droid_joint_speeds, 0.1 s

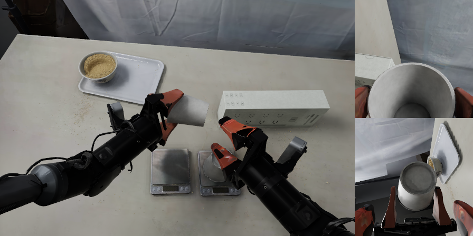R joints 41 78 -19 1 -45 98, 275 -61 213, 76 63 -17, -21 0 -98, 84. L joints -39 92 -31 0 -46 -95, 343 47 195, 80 -57 -19, 18 -7 98, 77. Camera 61 7 642, 50 6 -86, 12 -99 0

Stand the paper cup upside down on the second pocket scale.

[0.00, 0.00, 0.00, 0.00, 0.00, 0.00, 0.16, -0.02, -0.04, 0.04, 0.11, -0.03, -0.24, 0.25]
